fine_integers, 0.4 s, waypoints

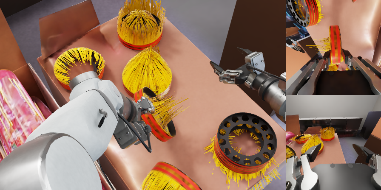R 540 -205 910, 95 16 -26, 16 -99 0, 100. L 448 79 902, 27 -47 -84, 3 88 -48, 31. Camera 34 260 1710, 49 -20 -85, -38 -93 0
54033,-20472,91016,-24121,-1996,-18474,10040,44772,7926,90207,-627,27738,-7185,3051

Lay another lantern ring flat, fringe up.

54033,-20472,91016,-24121,-1996,-18474,10040,45136,10054,90460,-8130,26407,-9021,1471
